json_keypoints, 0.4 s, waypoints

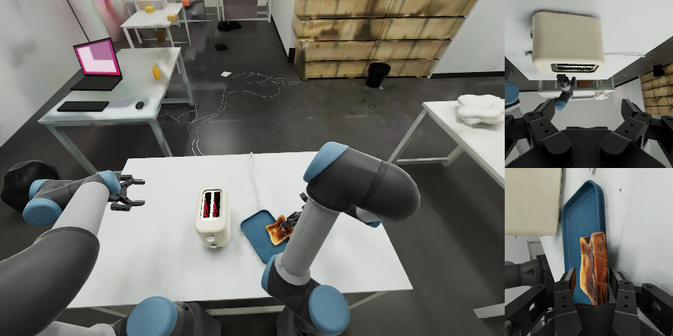R 359 -206 40, -25 83 -50, 21 -46 -86, 42. L 400 366 303, 24 -87 -44, 97 23 7, 85. Camera -85 -33 973, 66 -3 -75, -5 -100 -1
{"right": {"points": [389.6, -305.4, 99.9, 352.4, -191.9, 66.8, 365.8, -220.4, 12.8]}, "left": {"points": [370.7, 470.4, 355.0, 450.4, 378.5, 306.5, 348.8, 354.2, 299.0]}}

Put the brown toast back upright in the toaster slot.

{"right": {"points": [388.7, -303.3, 99.8, 354.5, -196.5, 54.0, 361.7, -211.7, 25.3]}, "left": {"points": [370.7, 470.4, 354.9, 450.4, 378.5, 306.5, 348.6, 354.1, 298.9]}}
